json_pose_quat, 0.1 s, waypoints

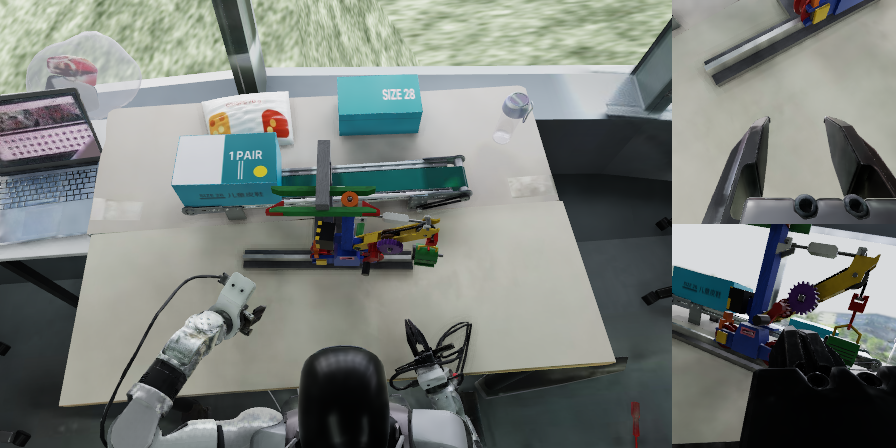R 209 -127 127, 89 37 28, 29 -92 27, 0. L 260 178 136, 53 -36 -77, -55 -83 1, 38. Camera -30 8 1063, 45 0 -90, -3 -100 -2
{"right": {"position": [0.209, -0.127, 0.127], "rotation": [0.040, -0.564, -0.200, -0.800], "gripper": 0.000}, "left": {"position": [0.260, 0.178, 0.136], "rotation": [0.102, 0.901, -0.271, 0.323], "gripper": 0.038}}

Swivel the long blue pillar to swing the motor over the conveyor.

{"right": {"position": [0.209, -0.128, 0.127], "rotation": [0.041, -0.563, -0.202, -0.800]}, "left": {"position": [0.264, 0.185, 0.139], "rotation": [0.093, 0.902, -0.265, 0.328]}}
